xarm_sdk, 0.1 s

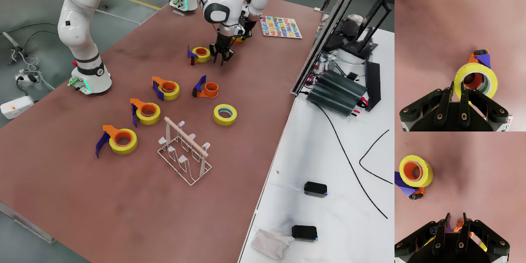R 533 -127 120, -5 -3 -100, 100 0 -5, 40. L 545 289 68, -20 22 -95, -62 73 30, 21. Camera 851 -1134 873, -22 55 -80, 89 45 6
right.set_servo_cartesian([533.3, -126.9, 119.8, -177.1, 1.7, 90.1])
right.set_gripper_position(382)
left.set_servo_cartesian([545.2, 289.2, 67.8, 162.6, -0.5, -139.5])
left.set_gripper_position(204)

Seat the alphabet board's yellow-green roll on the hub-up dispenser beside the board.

right.set_servo_cartesian([583.8, -196.4, 119.6, -177.6, 1.3, 86.0])
right.set_gripper_position(444)
left.set_servo_cartesian([540.0, 293.8, 65.2, 165.8, 0.3, -139.5])
left.set_gripper_position(0)
